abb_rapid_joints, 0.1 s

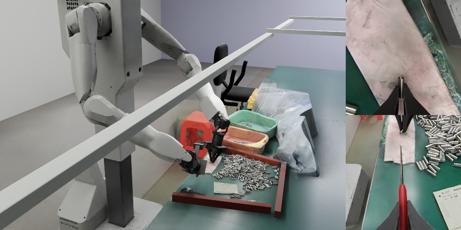R joints -24 -28 36 54 0 16 69, 566 -164 86, -4 79 -62, 100 5 0, 10. L joints 48 23 -88 -54 -7 1 54, 558 68 20, -12 -24 -96, -89 45 -1, 6. Torso joints -124. Base. Camera 1042 -1500 873, -39 85 -34, 91 42 0
T_ROB_R: MoveAbsJ [-23.6,-28.0,36.1,54.0,-0.2,15.8,69.0], vmax, fine, tool0;
T_ROB_R: g_MoveTo 9.7;
T_ROB_L: MoveAbsJ [47.8,23.1,-88.3,-53.9,-6.7,0.6,53.8], vmax, fine, tool0;
T_ROB_L: g_MoveTo 5.9;
Set_torso [-124.5];
Set_base [0.0,0.0,0.0];

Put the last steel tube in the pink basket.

T_ROB_R: g_MoveTo 0.0;
T_ROB_L: MoveAbsJ [47.8,23.4,-88.3,-54.9,-6.7,0.8,54.3], vmax, fine, tool0;
T_ROB_L: g_MoveTo 0.0;
